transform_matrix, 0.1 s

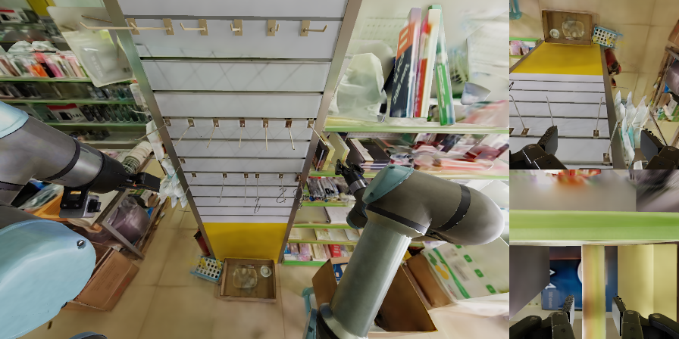R 754 -441 69, 100 1 0, -1 100 0, 44. L 378 337 269, 48 1 -88, -2 100 0, 88. Camera 75 27 615, 74 0 -67, 0 -100 1
right matrix: -0.002 -0.013 1.000 0.754 0.005 1.000 0.013 -0.441 -1.000 0.005 -0.001 0.069; gripper: 0.044
left matrix: -0.878 -0.019 0.479 0.378 -0.015 1.000 0.013 0.337 -0.479 0.004 -0.878 0.269; gripper: 0.088

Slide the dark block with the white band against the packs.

right matrix: -0.018 -0.012 1.000 0.706 0.021 1.000 0.012 -0.458 -1.000 0.021 -0.018 0.077
